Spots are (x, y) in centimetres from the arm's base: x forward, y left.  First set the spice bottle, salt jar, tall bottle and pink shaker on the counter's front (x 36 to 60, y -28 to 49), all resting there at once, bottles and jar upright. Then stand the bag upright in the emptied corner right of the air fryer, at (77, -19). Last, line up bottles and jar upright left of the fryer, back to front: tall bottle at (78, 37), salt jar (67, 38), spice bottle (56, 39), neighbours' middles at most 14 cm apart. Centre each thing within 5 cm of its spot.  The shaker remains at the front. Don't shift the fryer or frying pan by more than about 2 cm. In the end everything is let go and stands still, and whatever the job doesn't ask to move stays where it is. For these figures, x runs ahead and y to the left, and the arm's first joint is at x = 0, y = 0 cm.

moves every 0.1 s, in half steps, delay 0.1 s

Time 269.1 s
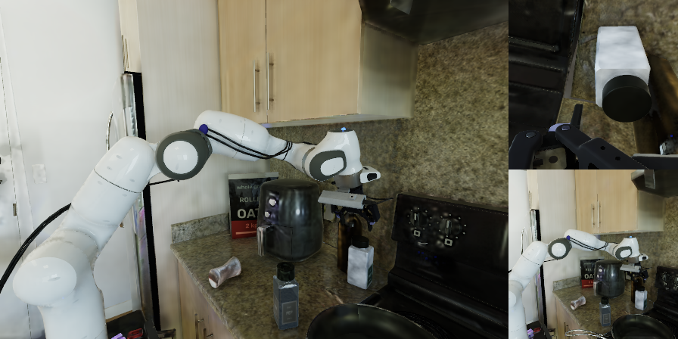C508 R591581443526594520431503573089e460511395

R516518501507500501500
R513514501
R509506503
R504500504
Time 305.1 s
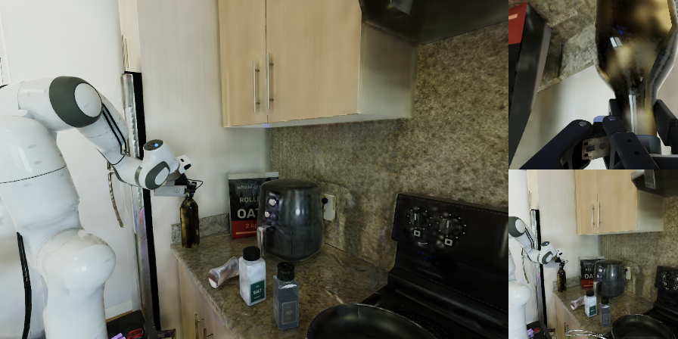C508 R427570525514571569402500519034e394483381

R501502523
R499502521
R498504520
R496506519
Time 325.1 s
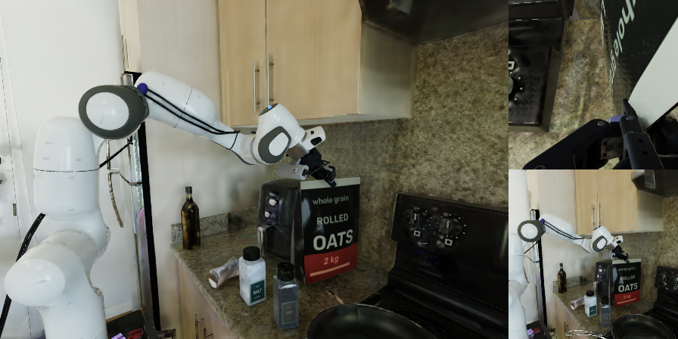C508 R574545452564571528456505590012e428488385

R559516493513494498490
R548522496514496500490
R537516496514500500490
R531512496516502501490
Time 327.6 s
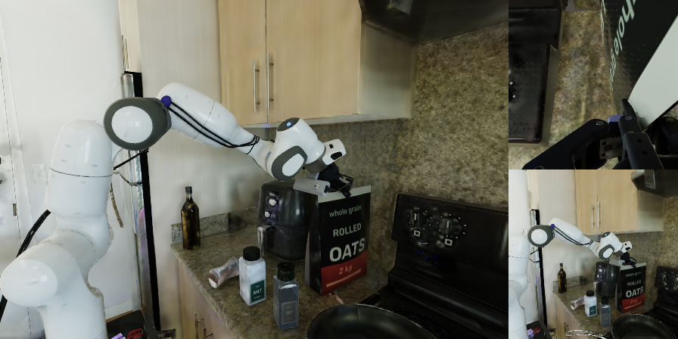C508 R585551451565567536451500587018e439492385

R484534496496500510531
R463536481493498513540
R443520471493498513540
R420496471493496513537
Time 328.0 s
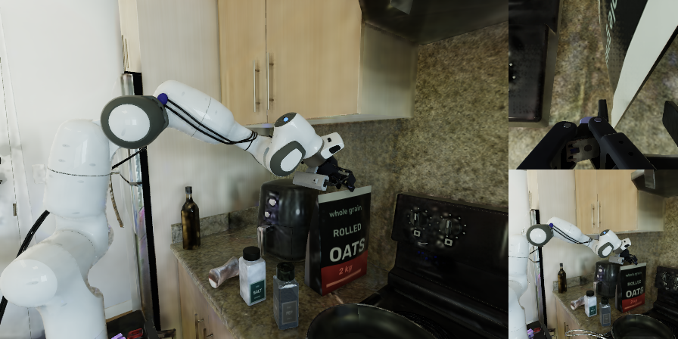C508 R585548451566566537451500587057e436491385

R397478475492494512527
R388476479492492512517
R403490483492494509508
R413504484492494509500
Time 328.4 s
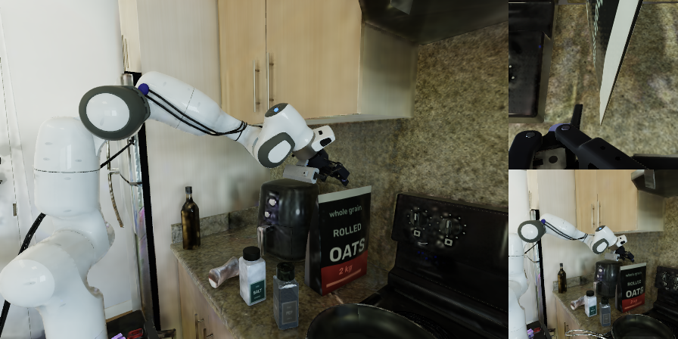C508 R574542450563568538449499586089e427487384

R425514487492494509500
R433520489493494510500
R443520490495494509500
R450518492493494507500
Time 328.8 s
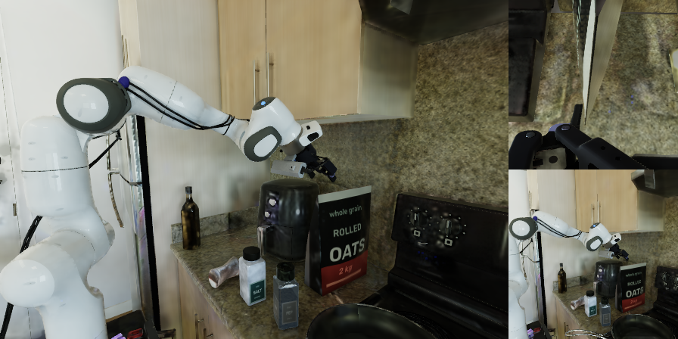C508 R565539451561569539447500584089e418485383

R456518491493496507500
R462518491495496509500
R464518494496496507500
R467516494496496507500
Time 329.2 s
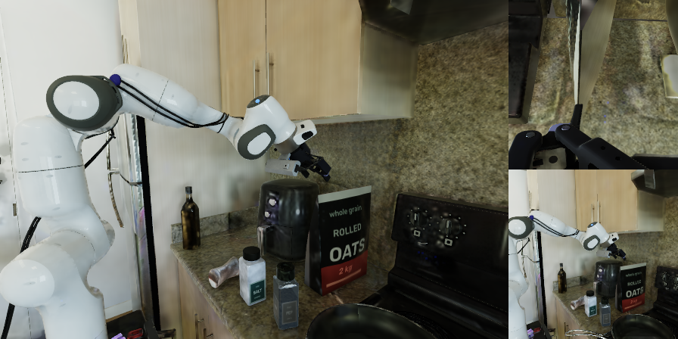C508 R560539451560570539445500584089e414484383

R467516494496496507500
R472516495496496507500
R476518494497498506500
R481520493497498506500
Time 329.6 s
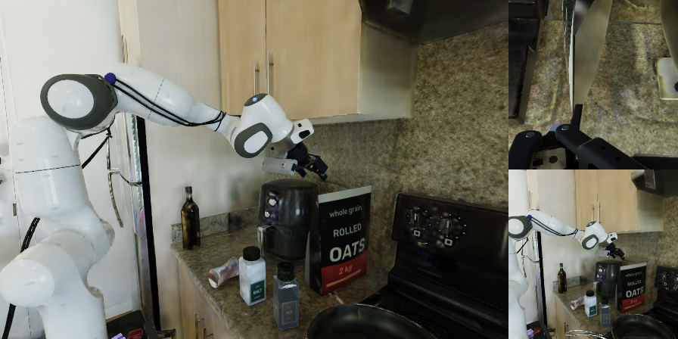C508 R558538451559571540444500583089e412484383

R484520493497498506500
R486520495497498506500
R487520496497498506500
R490516496
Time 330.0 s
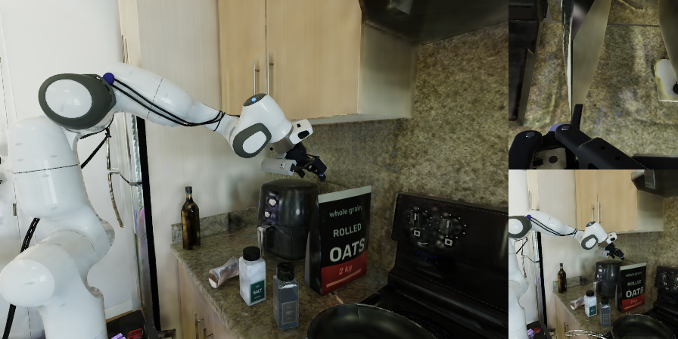C508 R557539451558571540444500583089e411483383

R493510496
R496504496
hold
hold
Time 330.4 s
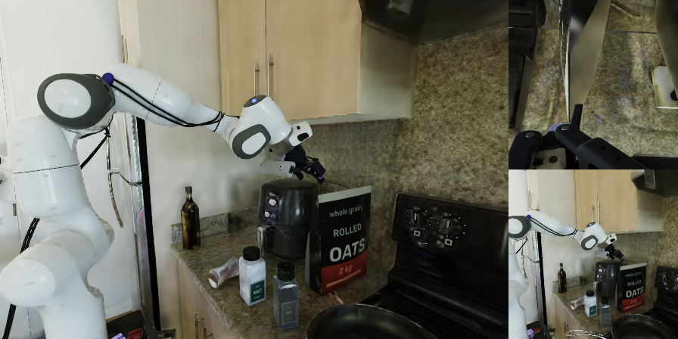C508 R556541450557573539443500582089e411483383

hold
R493500513500498500500e497500500
R465504546500492500500e487498502
R422506594499484501500e473498502
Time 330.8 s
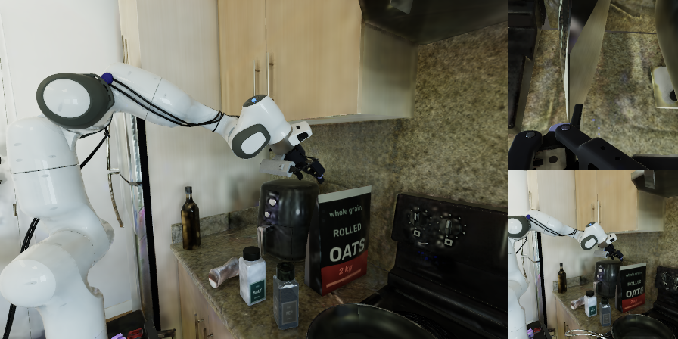C508 R555541451556573540443500582089e410483383

R370510644499474501500e455496501
R316512681499466501500e436496495
R267516695499460501500e423496485
R323512633500472500500e439496483
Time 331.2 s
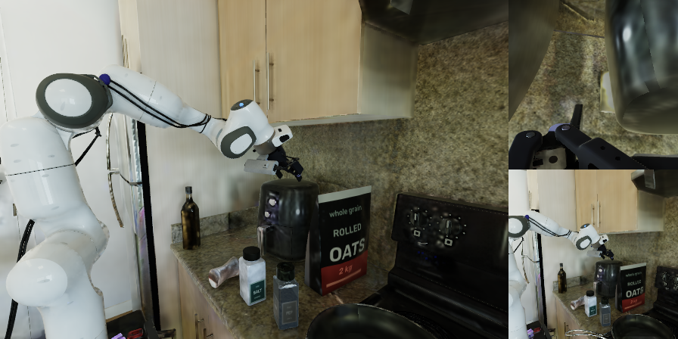C508 R536543474548574547430500572089e406483383

R300514622501470499500e434498474
R273518616500466497500e435500461
R221524624501458499500e432502447
R288516588503470497500e449502455
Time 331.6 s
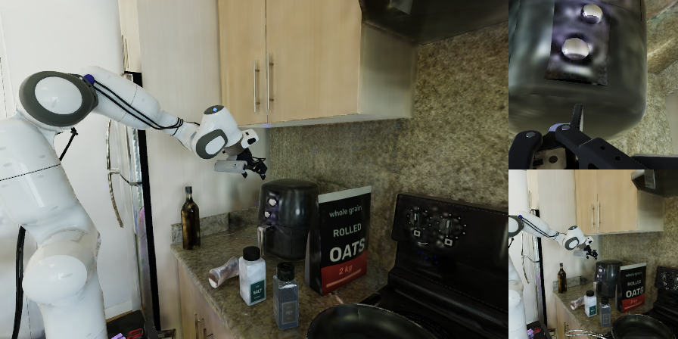C508 R501546497536575555417499555089e396483379

R278514566504470496500e450504445
R275518546504470496500e458506436
R251524540503464497500e467508427
R248524526506464497500e474510423
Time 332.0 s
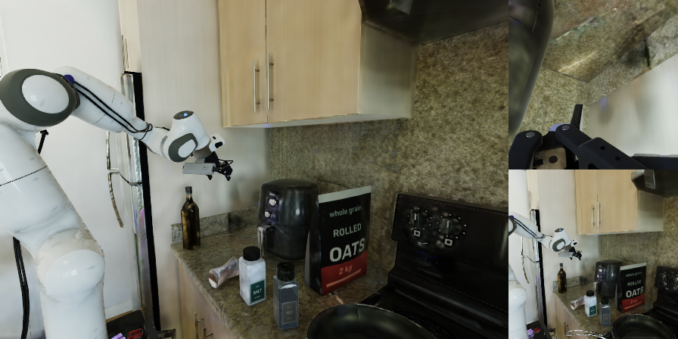C508 R462549510523576561407499536089e389483371

R282518507506468497500e481512427
R336512494506476497500e490510438
R399506490506486497500e496508458
R455500496506496497500e499504477
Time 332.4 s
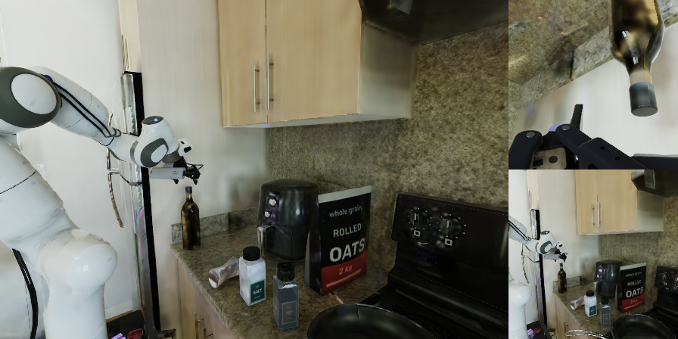C508 R427553511511576564402499518089e386485362

R490498502506502497500
R506496508506504497500
R509494511506504497500
R507494513506504497500
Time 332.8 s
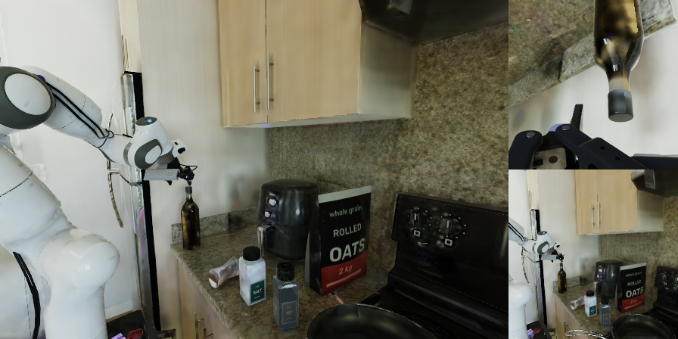C508 R423554510510576564401499516089e386485358

R505494513506504497500
R503496511
R502500510
R500502508
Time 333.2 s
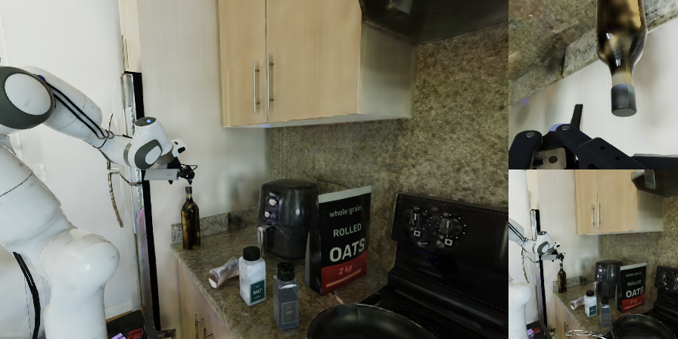C508 R424553510511575566402500517089e386485358

R500504506
R499504504
hold
hold
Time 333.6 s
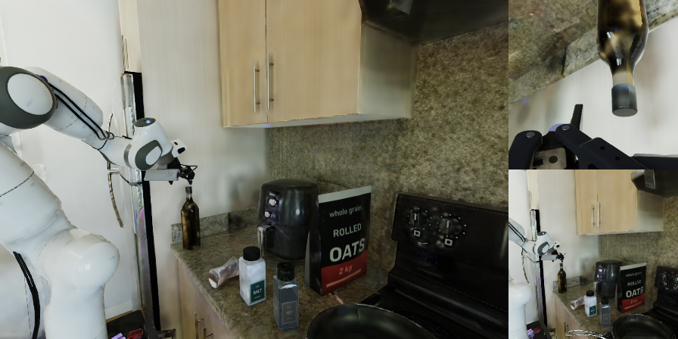C508 R424553511512574566402500518089e386485359

hold
hold
R501496501
R503496500
R503496500
R503496500
R503496500
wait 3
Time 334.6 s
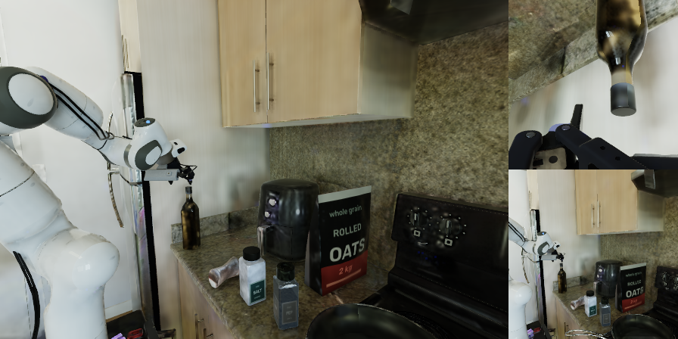C508 R424553511512574566402500518089e386485359

hold
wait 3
R502524518499498501477
R505548538497498500477
R506556547497498500480
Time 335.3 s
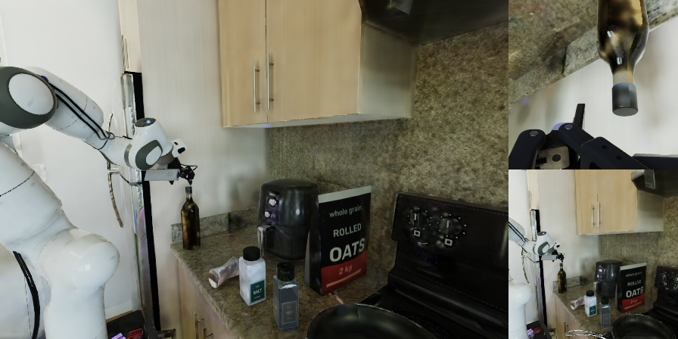C508 R424554512512575566402500518081e387485360

R510564559500498500491
R510562562
R510558559
R509548552
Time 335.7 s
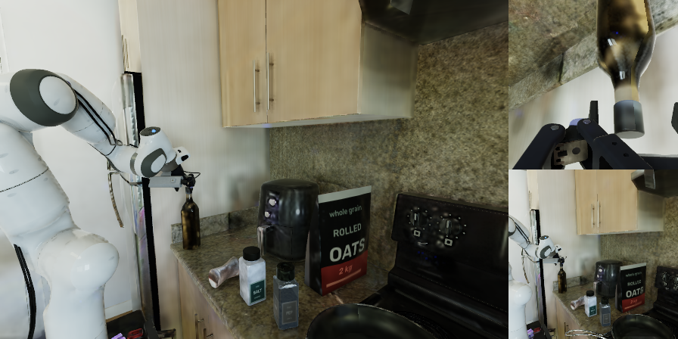C508 R425562517511575565402500517066e390483369

R507538545
R504528539
R504522534
R502520530
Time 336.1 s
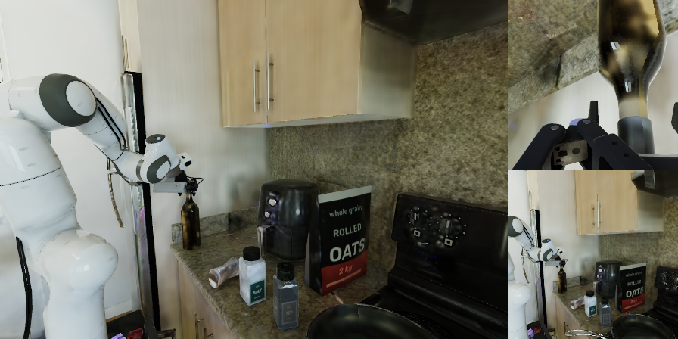C508 R426568523511575565401500517066e394483377

R502518527
R502518524
R501516523
R502516521
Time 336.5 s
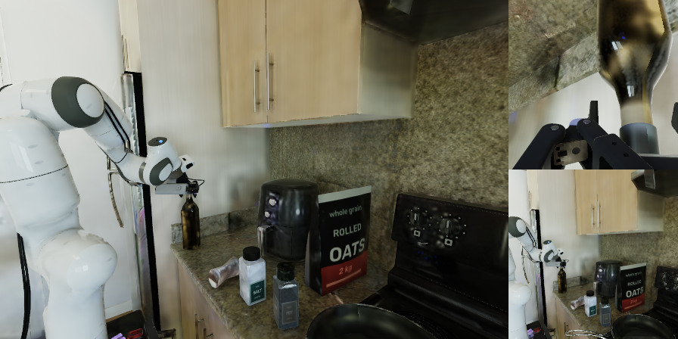C508 R427571525511575565401500517066e396483381

R501512517
R500508514
R500506511
R499502510
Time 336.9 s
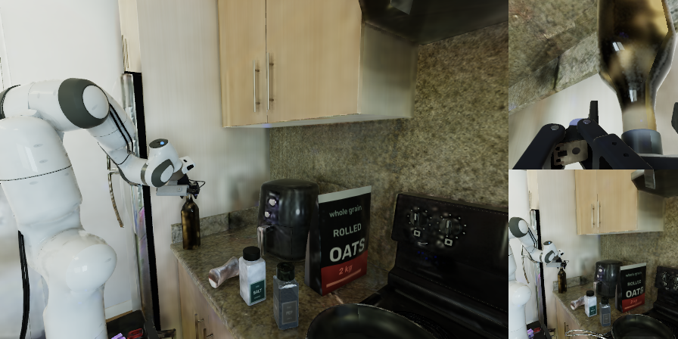C508 R427572527511576565401500517066e397483383

R499502507
R499502507
R499502504
R499504504
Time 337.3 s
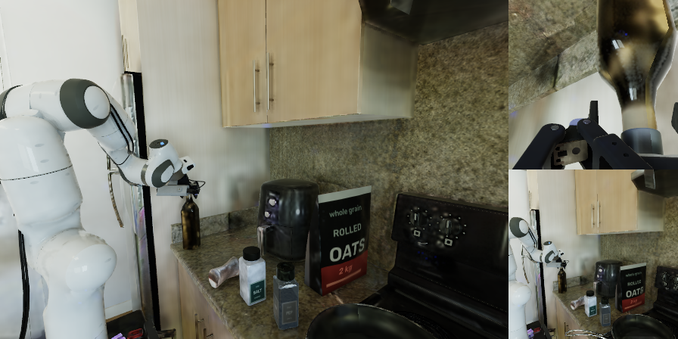C508 R427572527511575565401500517066e397483384

hold
hold
hold
hold
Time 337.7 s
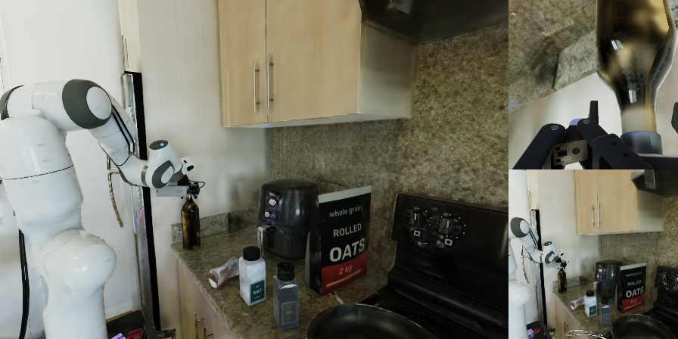C508 R427573528511575566401500517066e397483384

hold
R501498499500500500460
R501500499500500500460
R501500499500500500460
R501502499500500500460
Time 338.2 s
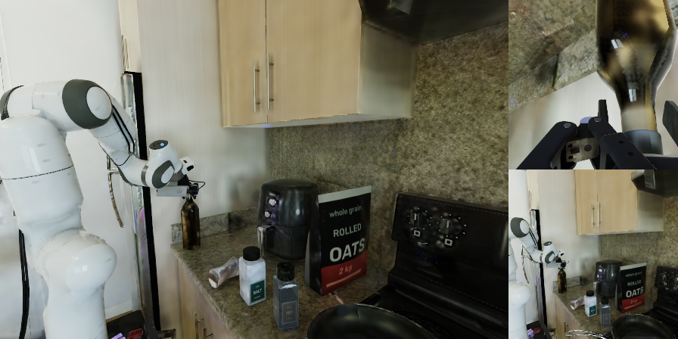C508 R427573528511575566401500517047e397483384

R501500499500500500460
R501500499500500500466
R501500499500500500466
R501500499500500500466
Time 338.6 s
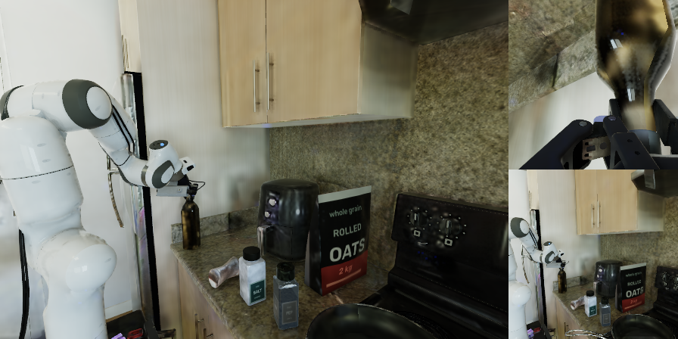C508 R427573528511575566401500517034e397483384

R501498499
hold
R501490499
R501482499
R501464499
R501446499
R510424504500502500490
R517402508
R539398523504508498490
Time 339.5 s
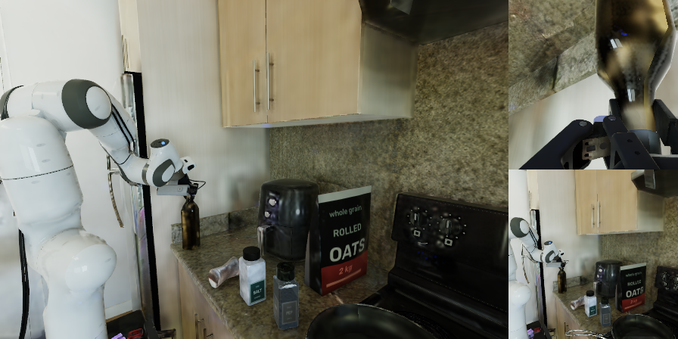C508 R427572528510576564401499517034e397483384

R558398535506512497490
R575414546507514496490
R581434554506516497490
R581450563507514498490
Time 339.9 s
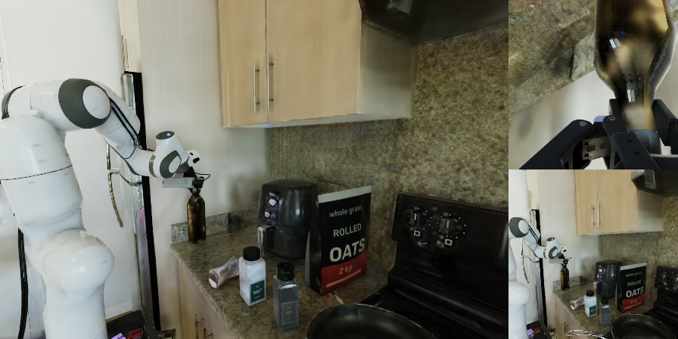C508 R436565530515576563403500522034e398483385

R580456570506514500490
R581454574506514500490
R583448578506514500490
R559444563506510500490
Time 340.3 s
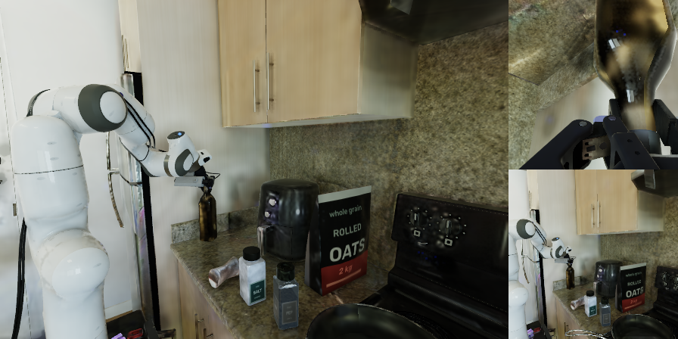C508 R448566536519576562404500530034e404484392

R559442563507510498490
R563442565507510498490
R574442567506512497490
R560444556506508497490
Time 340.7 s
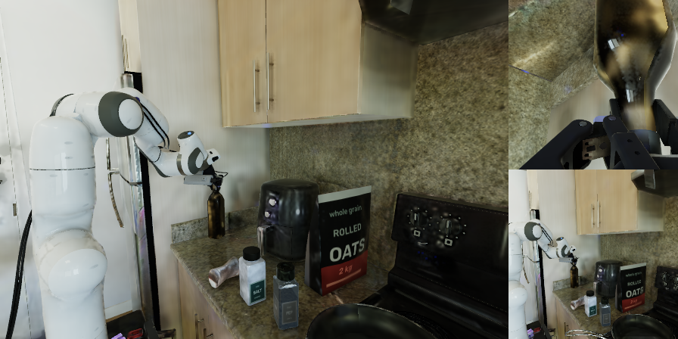C508 R457565543522576561406500535034e411486398

R567446557506510497490
R571448562506510497490
R578450566506512497490
R561448558506508497490
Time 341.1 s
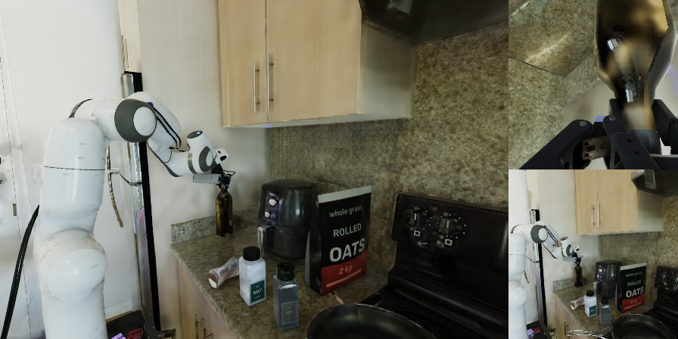C508 R468565548525576559408500539034e417489403

R563450562506508497490
R566450565506510497490
R574450570506512497490
R556448561507508496490
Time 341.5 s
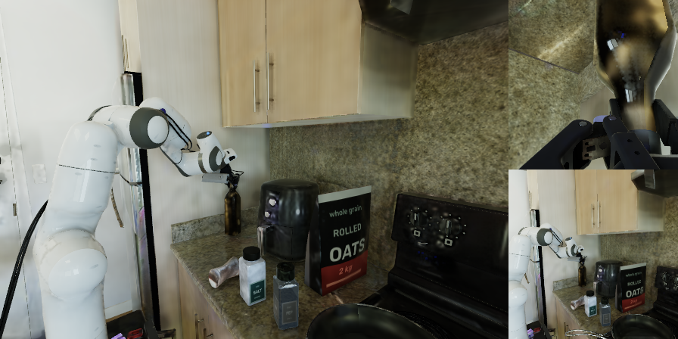C508 R478566553527577558410499544034e423493409

R559446563507508496490
R564444566504510496490
R570440569504512496490
R573448569505512494490
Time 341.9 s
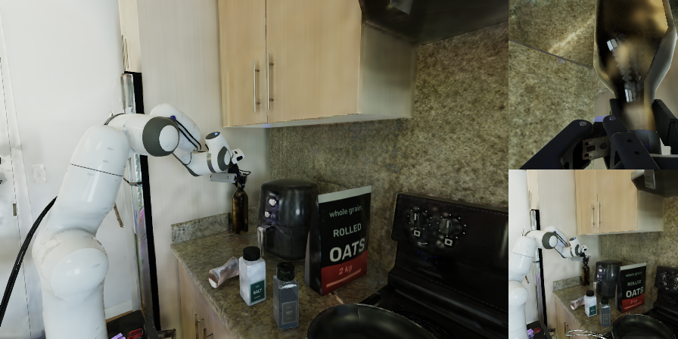C508 R488567559530577557412499548034e428499415

R571458570505510494490
R548460557505506494490
R531474549505504494490
R515482539505504494490
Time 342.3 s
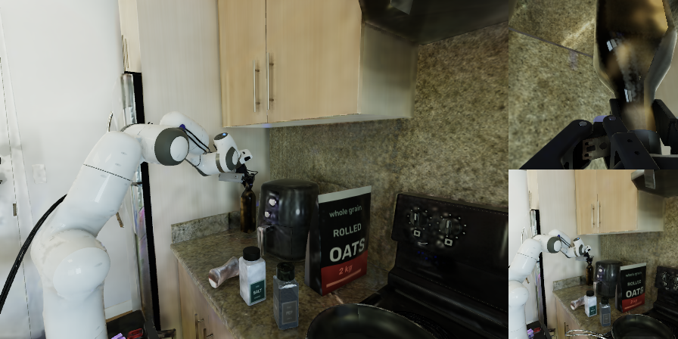C508 R498568564533577555414499551034e432505421

R508484532505504494490
R505480530507502496490
R504474528507502496490
R502480524507500496490
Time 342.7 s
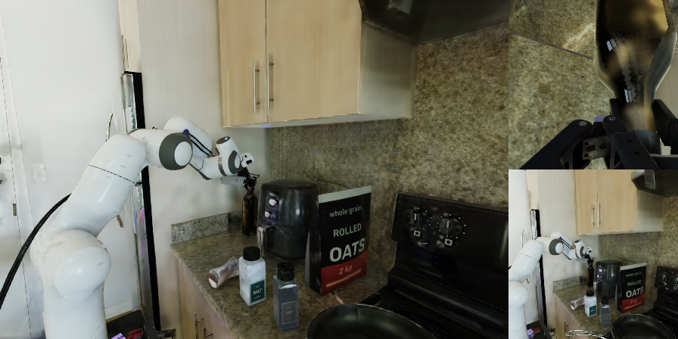C508 R500572566533577555415499553034e434508424

R499486521505500494490
R496492521505500494490
R496498521504500496490
R496504519
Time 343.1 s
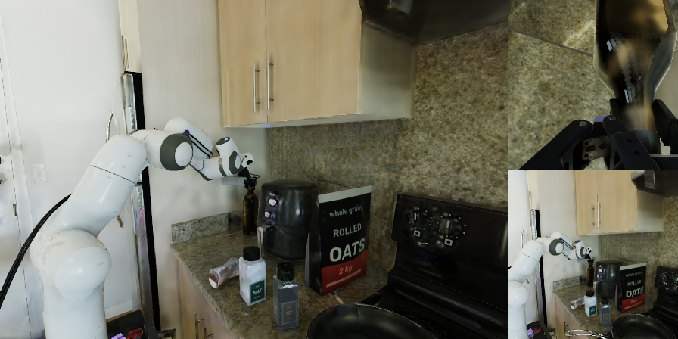C508 R500572567534576555415500553034e434509424

R495506517
R496506516
R495506514
R495506514
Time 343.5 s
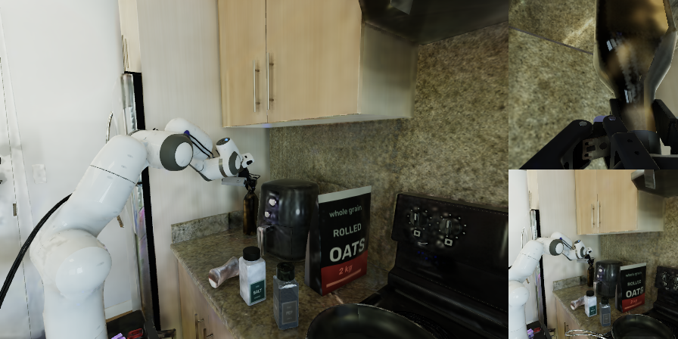C508 R500572567534575556415500553034e434509425

R495506514
R493506513
R493506513
R495506511
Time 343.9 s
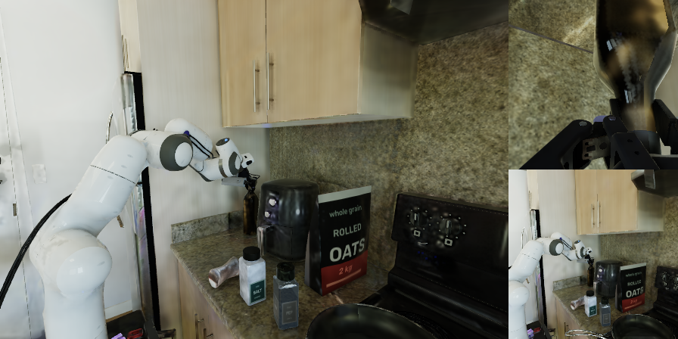C508 R500572568535575556415500553034e434509425

R496506507
R496506504
R497506503
R496504502500500500532
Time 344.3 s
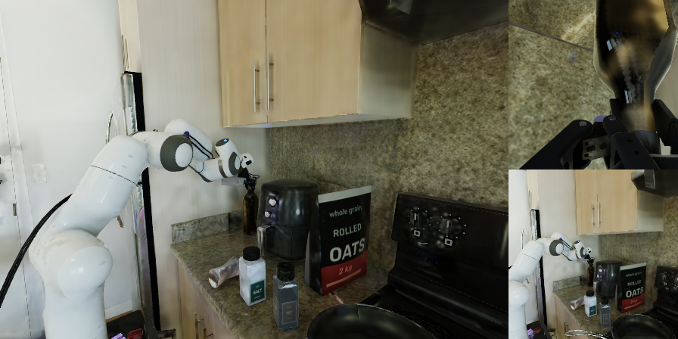C508 R500572569535574557415500553034e434510426

R497504500500500500532
R496504499499500501532
R499498499500500500524
R492470476500502500537
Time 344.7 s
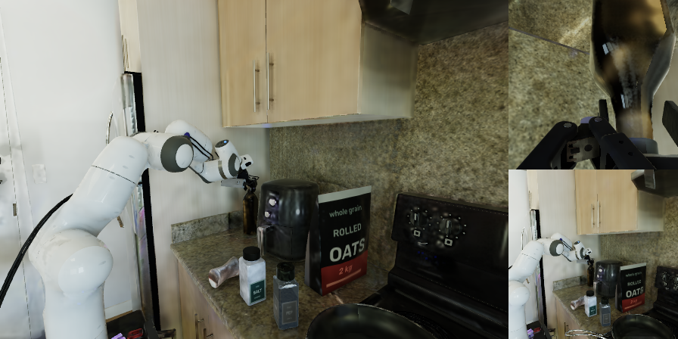C508 R499575569535575556415500553057e434510426

R485444458500502500527
R479440428496504502520
R474442399493506504509
R474458393490506505500
